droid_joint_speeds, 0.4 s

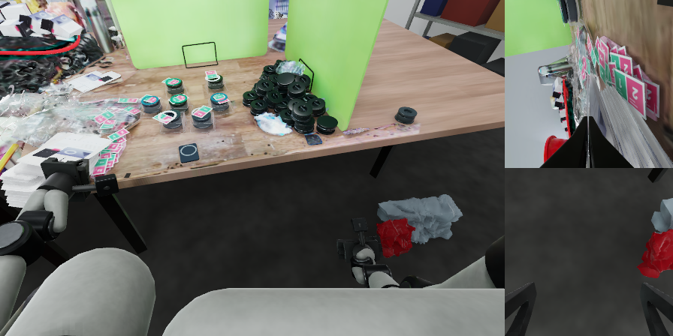R joints 2 -1 25 -41 -25 -13 -7, 490 -292 -314, 75 -11 -65, 0 -98 18, 90. L joints 33 51 38 -115 -44 -10 -11, 501 478 63, 97 10 -23, -24 12 -96, 1. Torso joints 464. Base. Camera 63 59 491, 70 1 -72, 0 -100 0

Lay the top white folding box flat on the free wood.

[0.00, 0.00, 0.00, 0.00, 0.00, 0.00, 0.00, 0.01, 0.06, -0.01, 0.09, -0.24, 0.03, 0.07, -0.16, 1.00, 0.000, 0.000, 0.000, 0.000]
